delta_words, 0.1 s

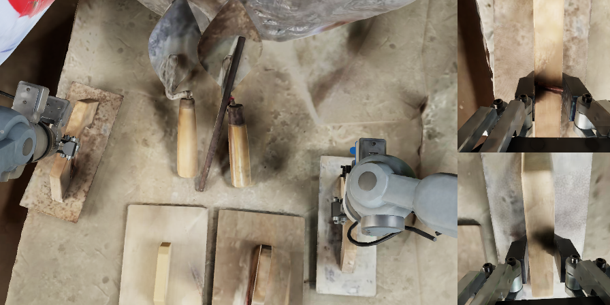R 220 1140 255, 3 100 6, 100 -3 -6, 24. L -296 1132 399, 11 95 30, 96 -3 -28, 23. Camera 1189, 0 95 32, 100 0 0

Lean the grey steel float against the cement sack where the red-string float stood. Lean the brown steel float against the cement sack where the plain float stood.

R right 2 up 33 away 28 tipaway 9 close 24 L right 13 up 34 away 22 tipaway 9 tipright 3 close 23
